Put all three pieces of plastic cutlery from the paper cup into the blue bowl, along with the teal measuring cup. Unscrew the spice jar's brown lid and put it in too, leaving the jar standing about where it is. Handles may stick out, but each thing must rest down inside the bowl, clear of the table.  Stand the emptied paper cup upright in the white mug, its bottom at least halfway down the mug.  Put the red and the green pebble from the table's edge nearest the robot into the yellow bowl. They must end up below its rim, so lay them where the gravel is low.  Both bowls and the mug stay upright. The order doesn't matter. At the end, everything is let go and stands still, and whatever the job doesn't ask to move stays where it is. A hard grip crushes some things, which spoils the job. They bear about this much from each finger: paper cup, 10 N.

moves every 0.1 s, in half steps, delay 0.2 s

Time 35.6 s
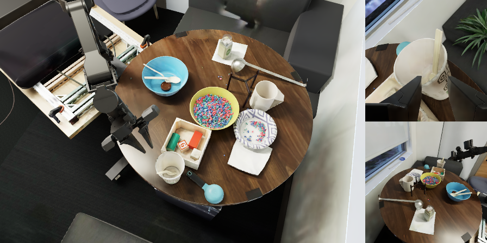C563 R473680314559554440419541458023

R504498481
R501500494
hold
hold
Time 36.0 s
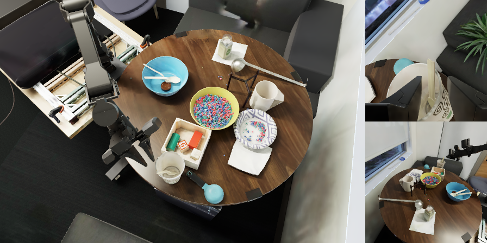C563 R475679306559552438420545461023

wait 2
R506498497503514508500
R514498496508530513500
R522500497513550523500
R526502497518562528500
R519508492515552526500
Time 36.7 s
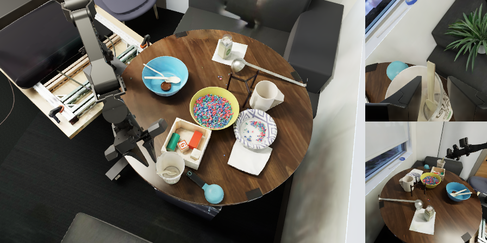C563 R477679305546558433412540474023

R514516486510536519500
R509522479505516507500
R507520477
R503522477
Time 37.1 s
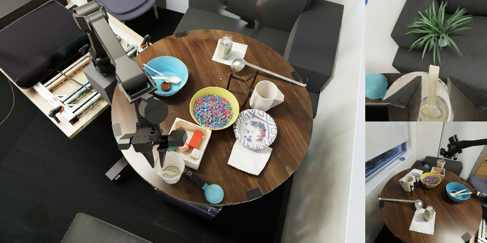C563 R480681303514569429403525505023

R503520479
R503510490500500502495
R502504498500500502495
R502500500500500500491
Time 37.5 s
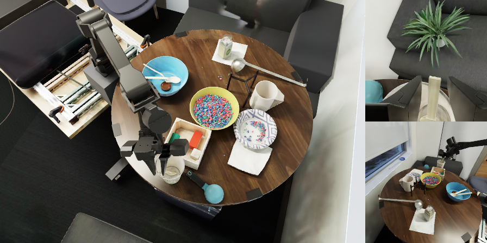C563 R481685299513569429403525507022

R500502500500500500493
R500500500500500500495
R500500502500500500495
R500500500500500500495
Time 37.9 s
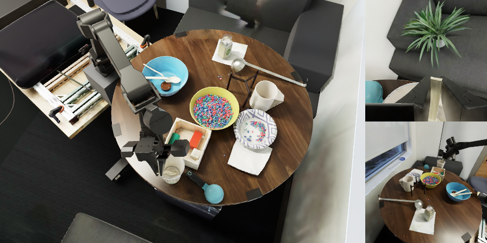C563 R481685299513569429403525507008

R500502500500500500495
R500500500500500500495
R500502500500500500495
R500500500500500500506
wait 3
R498478500498500498500
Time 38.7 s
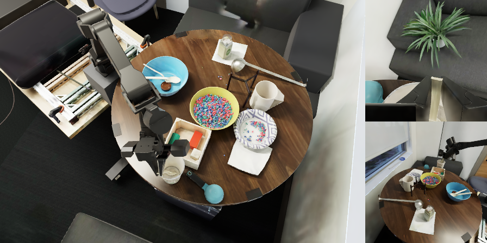C563 R481685299513569429403525506006

R496460500
R494432501494498497500
R492412501491500495500
R492402501491500495500
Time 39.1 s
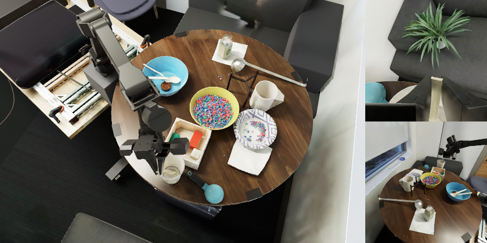C563 R481680299514568428404526506006

R492402503491500495500
R493416521494498497500
R493424539494496497500
R498456579498490498500
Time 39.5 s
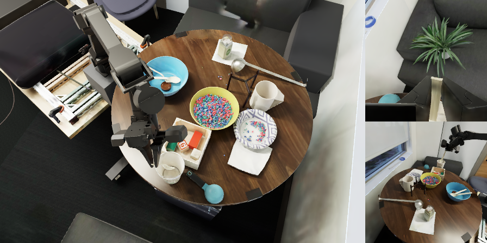C563 R480662299516564424404529505006

R499482609502486498500
R504512629512482499500
R506524630518478496500
R506540630526474495500
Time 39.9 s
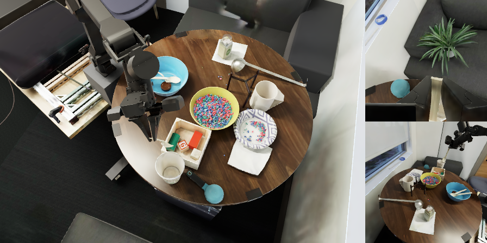C563 R479654316522563425405530497006

R506548628532472494500
R504552629536470498500
R504550629536468498500
R506550628536464500500
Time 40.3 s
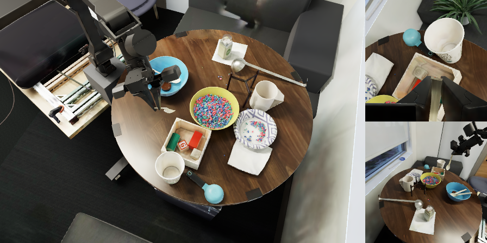C563 R480661342536574443407535487006

R504550629536462500500
R503558625534460502500
R503566619533460504500
R504582582523472505500
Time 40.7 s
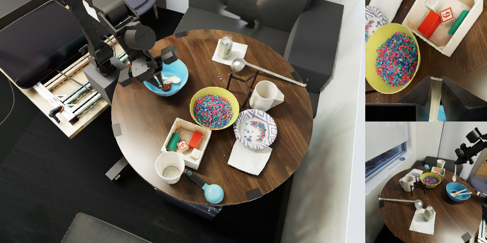C563 R481671368547584474412541475006

R502590548512484502500
R500588518506492501500
R500576504
R502554500
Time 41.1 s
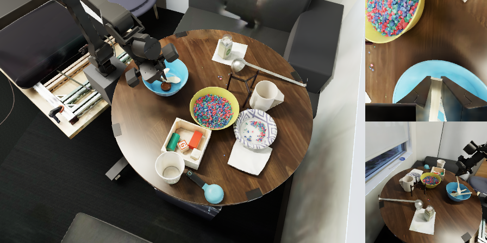C563 R482687382548588494416543466006

R500540500
R500520500
R500508500
hold
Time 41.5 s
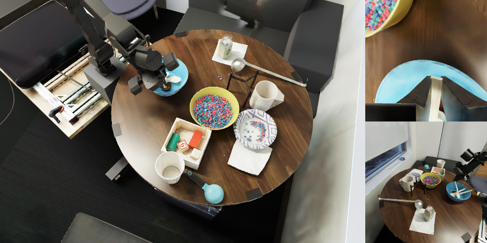C563 R482696383549587496417544466006

hold
hold
R500500500500500500518
R498500500500502500518
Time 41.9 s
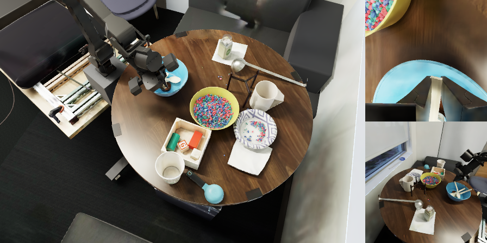C563 R482697383548587496417544466006

R500500500500500500511
hold
hold
hold
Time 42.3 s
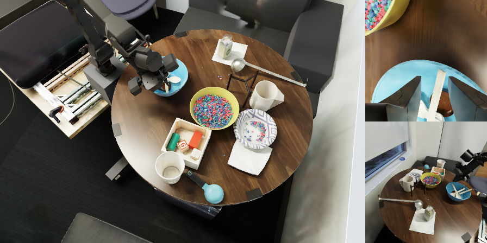C563 R482697383548588495417544466023

hold
R496482500
R492464501
R487436492496502499500
R486420482492504497500
R491438445475508495514
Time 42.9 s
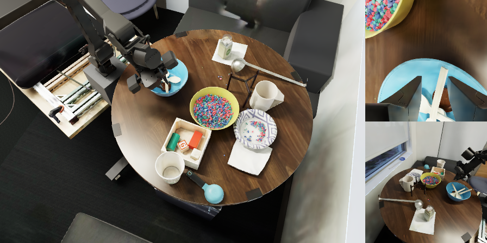C563 R481692383548588495417544466023

R497466412461512493513
R502492383449512494519
R504502371443510495511
R505506364439508497520
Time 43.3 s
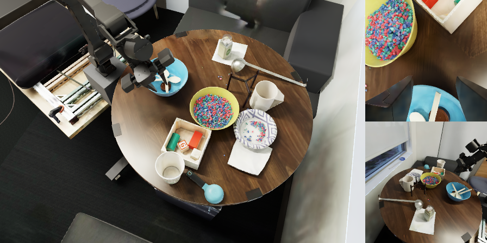C563 R480682370551583476416540463040

R503506365439506499511
R506504368440502503520
R504504371440500505511
R505506391451498508515
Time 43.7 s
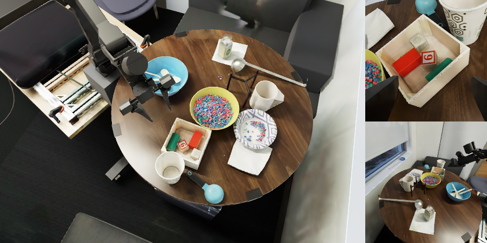C563 R481684343550565443415524453066

R503504407459500507506
R502502437472500505508
R501500462482498502500
R500500482494498501500
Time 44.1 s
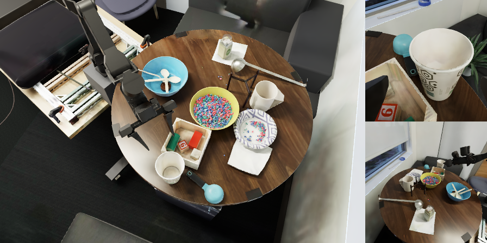C563 R481685324549548427415505447083

R499500494
hold
hold
hold
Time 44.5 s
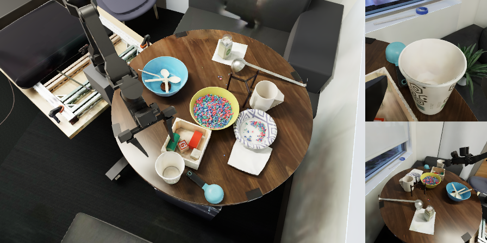C563 R481685319549543424416500446085

hold
R507518491
R512536480
R519550471
R524550463
R525540461
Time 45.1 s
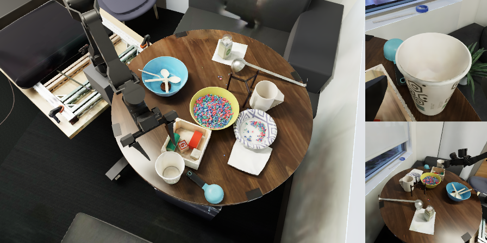C563 R483690316549543424416500446085

R526530463
R522518467
R519514471
R510508483498502500495
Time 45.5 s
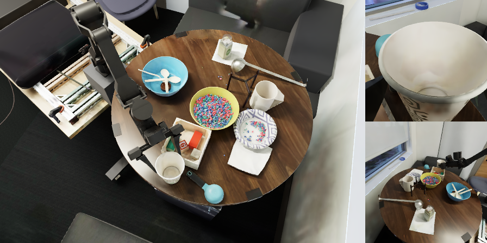C563 R487698309549543424416500446085

R503502494498502500495
R500500500500500500495
hold
R500500498500500500495
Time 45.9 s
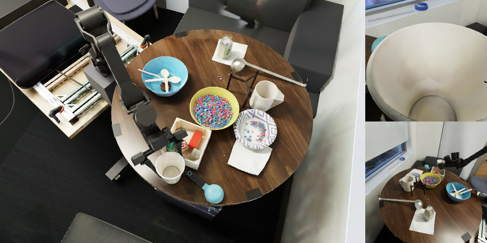C563 R489699306548543424416500446078

hold
hold
hold
hold
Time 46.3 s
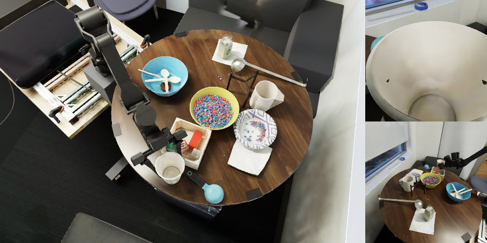C563 R489699306548543424416500447075

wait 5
R500478502
R500456502
R498420502
R498398502
R503388508
R510388513498498500500
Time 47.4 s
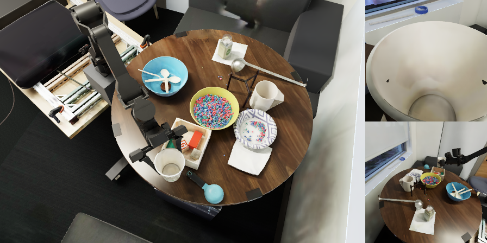C563 R489689306548543424416500446075

R541418539500488500500
R566446560500480500500
R593476583500474500500
R602490590500470500500
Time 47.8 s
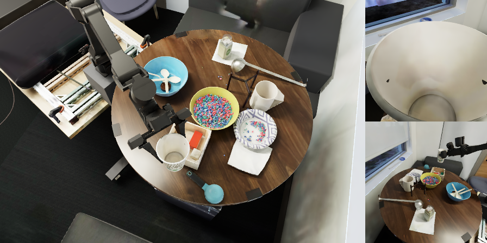C563 R495670311552542426418500443075

R607496596500470500500
R606496594500470500500
R607496596500470500500
R607496596500470500500
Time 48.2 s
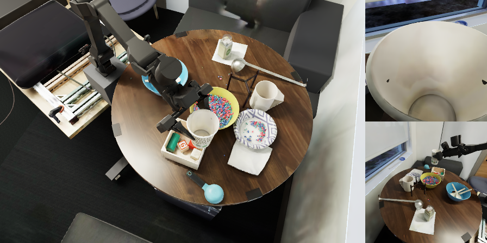C563 R515667329566542438432500427075

R606496594500472500500
R606496594500472500500
R607496596500474500500
R607494596500474500500
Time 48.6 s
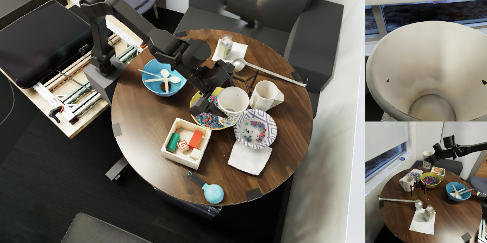C563 R535667345576542451446500416075

R607494596500474500500
R606494594500476500500
R593502581500480500500
R579510571500484500500
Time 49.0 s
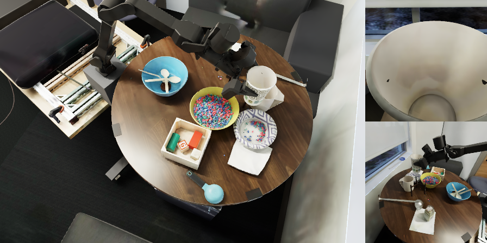C563 R559666366584542467464500407075

R545520541500490500500
R518528516
R504520501
R502508502
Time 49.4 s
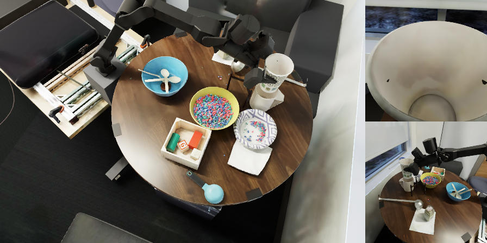C563 R572669378587543476473500404075

hold
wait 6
R500512500
R498522500
R500536500
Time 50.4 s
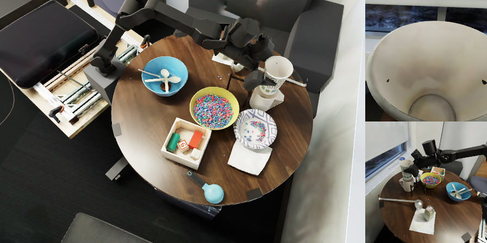C563 R573671378587543476473500404075

R500542498
R502546498
R502546500
R502546500
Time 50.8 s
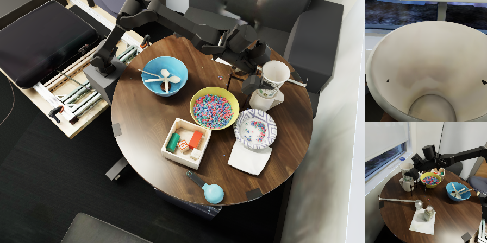C563 R573678378587543476473500404075

R502546500
R502538500
R500532500
R500514500
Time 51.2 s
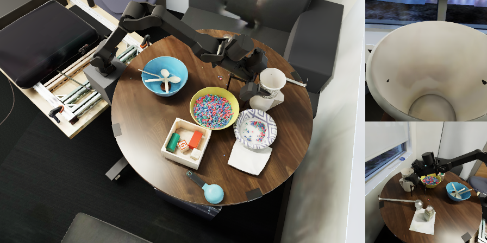C563 R573687378587543476473500404075

R500508500
hold
hold
hold
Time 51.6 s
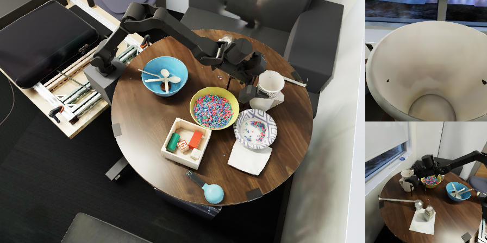C563 R573689378587543476473500404075

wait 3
R500500500500500500512
R500500502500500500512
R500498500500500500506
hold
hold
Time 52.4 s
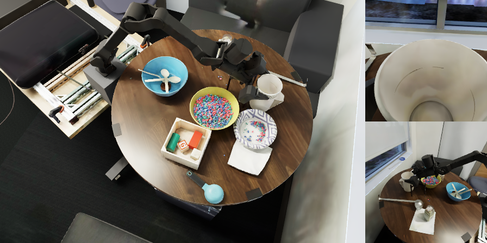C563 R573689378587543476473500404087

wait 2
R484490504
R467486508
R441472515
R426464519
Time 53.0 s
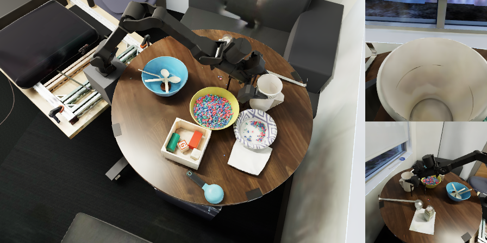C563 R571689378587543476473500404085

R422466502500504502500
R423472481503510506500
R432492436505520511500
R442506402506526515500
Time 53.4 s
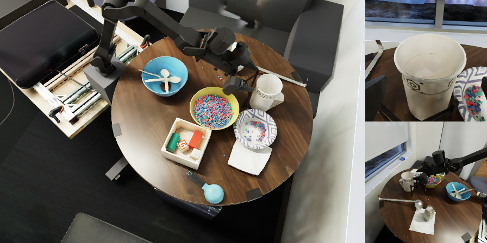C563 R557681380586544475472500404085

R447512380506530515500
R448514377508530517500
R448516377510530517500
R448514377510530517500
